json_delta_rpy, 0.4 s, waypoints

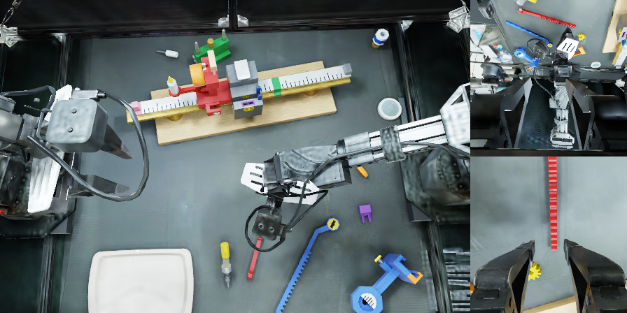R -16 -82 52, 0 -2 -100, 34 94 -2, 32. L -45 163 381, -10 -63 -77, 99 -5 -9, 38. Camera -171 13 885, 27 -1 -96, -3 -100 0

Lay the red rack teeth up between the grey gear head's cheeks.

{"right": {"position": {"x": 1.1, "y": 0.6, "z": -16.5}, "rotation": {"roll": -1.0, "pitch": 0.7, "yaw": 1.2}, "grip": 0.47}, "left": {"position": {"x": 0.0, "y": 0.0, "z": -0.1}}}
